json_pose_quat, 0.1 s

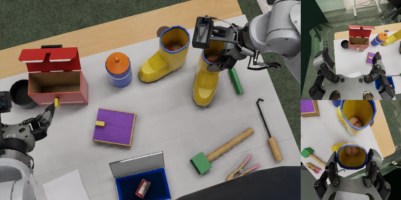R 511 -219 140, 24 44 -86, 88 -47 1, 89. L 461 248 256, 82 -11 -56, -14 -99 0, 121. Camera 193 38 1048, 26 -7 -96, -28 -96 0
{"right": {"position": [0.511, -0.219, 0.140], "rotation": [0.131, -0.827, -0.498, -0.224], "gripper": 0.089}, "left": {"position": [0.461, 0.248, 0.256], "rotation": [0.031, 0.881, -0.063, 0.468], "gripper": 0.121}}

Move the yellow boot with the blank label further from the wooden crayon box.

{"right": {"position": [0.513, -0.216, 0.143], "rotation": [0.132, -0.826, -0.498, -0.228], "gripper": 0.048}}
